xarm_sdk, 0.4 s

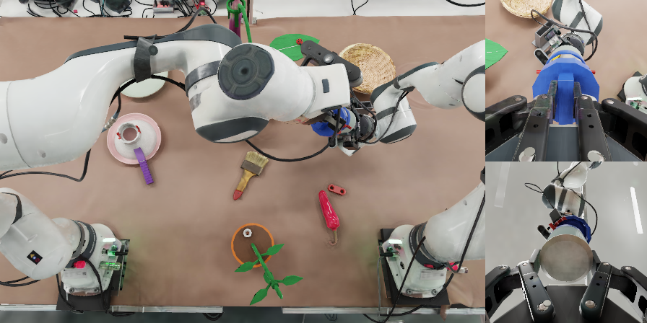R 277 -231 376, -27 56 78, -94 0 -33, 65. L 240 -160 472, 30 -53 -80, -71 -68 18, 15. Camera -84 17 1053, 35 1 -94, 0 -100 -1
right.set_servo_cartesian([277.2, -231.3, 376.4, -22.9, 32.2, 77.3])
right.set_gripper_position(645)
left.set_servo_cartesian([239.7, -160.3, 471.7, 167.3, -35.2, -39.0])
left.set_gripper_position(152)

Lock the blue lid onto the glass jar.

right.set_gripper_position(243)
left.set_servo_cartesian([239.7, -164.1, 475.2, 167.0, -35.3, -38.9])
left.set_gripper_position(4)
